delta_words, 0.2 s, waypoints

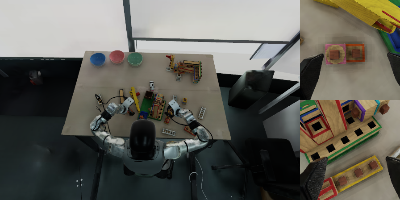R 157 1057 500, -49 70 52, 73 1 68, 74. L -122 1075 505, 35 86 36, 74 -3 -67, 81. Camera 1139, 2 88 48, 100 -2 0

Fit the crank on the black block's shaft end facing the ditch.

R away 1 tipaway 0 open 1 L left 6 down 3 away 8 ccw 2 open 1
